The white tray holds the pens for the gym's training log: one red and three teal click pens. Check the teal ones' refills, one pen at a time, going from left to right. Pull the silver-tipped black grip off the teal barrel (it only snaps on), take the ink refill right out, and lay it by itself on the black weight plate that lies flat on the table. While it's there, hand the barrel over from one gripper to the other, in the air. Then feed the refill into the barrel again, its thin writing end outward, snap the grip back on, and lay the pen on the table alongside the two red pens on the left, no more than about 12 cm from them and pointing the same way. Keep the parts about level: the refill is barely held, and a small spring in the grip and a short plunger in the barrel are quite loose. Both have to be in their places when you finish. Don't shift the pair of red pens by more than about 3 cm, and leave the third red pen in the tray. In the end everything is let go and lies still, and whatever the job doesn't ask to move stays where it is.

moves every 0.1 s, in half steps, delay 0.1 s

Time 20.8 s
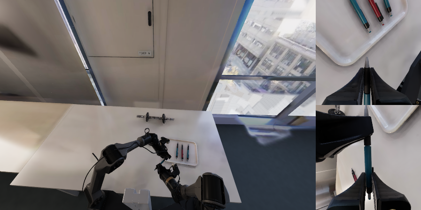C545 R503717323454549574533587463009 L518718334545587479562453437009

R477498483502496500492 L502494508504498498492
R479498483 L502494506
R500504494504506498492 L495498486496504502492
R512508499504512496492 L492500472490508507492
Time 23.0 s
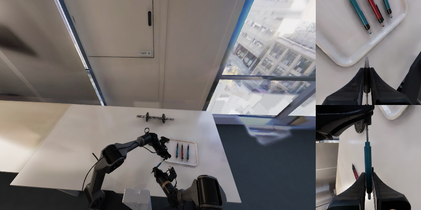C545 R498717318453547575534588466009 L518718335545587480563453438009

R489502487
R489500491
R490500493
R490498495
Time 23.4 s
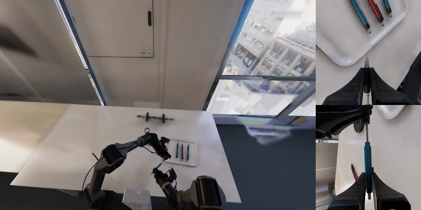C545 R498718317454548575535587466009 L518718335545587480562453438009

R490498495
R490498495
R490500497
R494500496
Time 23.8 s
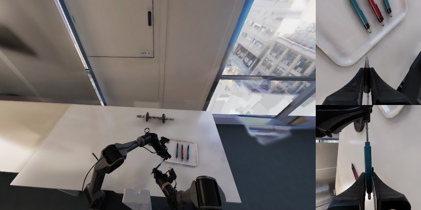C545 R497717317453547575535587466009 L518718335545587480562453438009

R496502498
hold
hold
hold
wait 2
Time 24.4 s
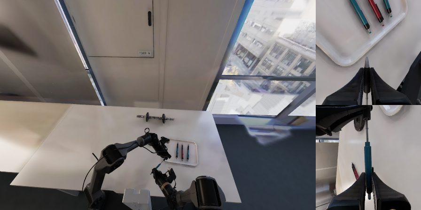C545 R496717316453547575534588466009 L518718335545587480562453438009

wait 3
R498498496
R494498494
R492498493
R494500492
R489500487
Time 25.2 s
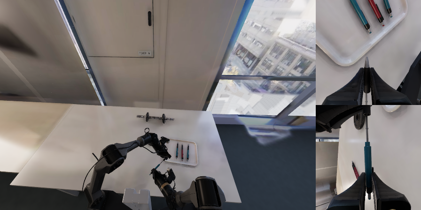C545 R495717315452548574533588465009 L518718335545587480563453438009

R483500481
R479500477
R476500475
R487498485 L509498509
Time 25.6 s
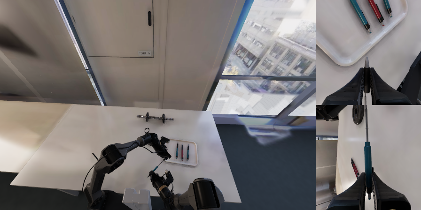C545 R491718311452549573534587465009 L518718335545587480563453438009

R498496496 L517498519
R504496502 L536496538
R504496504 L547500549
R504496504 L527508542504510506491
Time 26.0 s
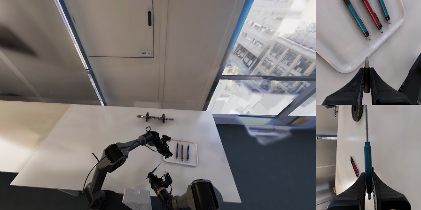C545 R490718310452549573534587464009 L523717340546587481562453437009

R502494504 L502514530509522511491
R502496502 L473520516513534515491
L456524509517540515491
L442528502519542515491
